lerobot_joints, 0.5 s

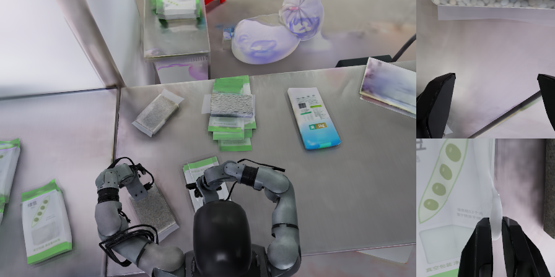R joints -96 -27 74 15 -16 -36 61, 240 72 81, -5 34 -94, -21 92 34, 8. L joints -77 74 -61 41 41 -62 -47, 322 302 64, 26 5 -96, -48 87 -8, 65. Camera -17 29 1001, 46 0 -89, -5 -100 -2
{"right_j1.pos": -95.5, "right_j2.pos": -26.5, "right_j3.pos": 73.6, "right_j4.pos": 14.5, "right_j5.pos": -16.3, "right_j6.pos": -36.3, "right_j7.pos": 61.3, "right_grip.pos": 10, "left_j1.pos": -77.2, "left_j2.pos": 74.3, "left_j3.pos": -60.9, "left_j4.pos": 40.8, "left_j5.pos": 41.1, "left_j6.pos": -61.6, "left_j7.pos": -46.9, "left_grip.pos": 79}

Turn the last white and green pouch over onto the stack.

{"right_j1.pos": -93.1, "right_j2.pos": -21.8, "right_j3.pos": 76.0, "right_j4.pos": 18.3, "right_j5.pos": -22.1, "right_j6.pos": -34.2, "right_j7.pos": 57.4, "right_grip.pos": 0, "left_j1.pos": -77.2, "left_j2.pos": 74.3, "left_j3.pos": -60.9, "left_j4.pos": 40.8, "left_j5.pos": 41.1, "left_j6.pos": -61.6, "left_j7.pos": -46.9, "left_grip.pos": 81}
